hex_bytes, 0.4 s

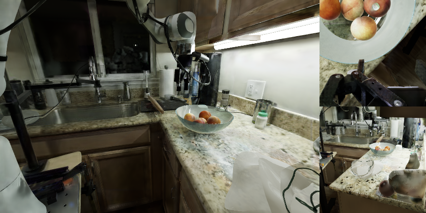R 117 131 662, -4 99 -10, -58 -10 -81, 81. Camera 350, 0 31 95, 100 1 0

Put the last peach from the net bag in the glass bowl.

7F87FF7FF7FE7FF808144
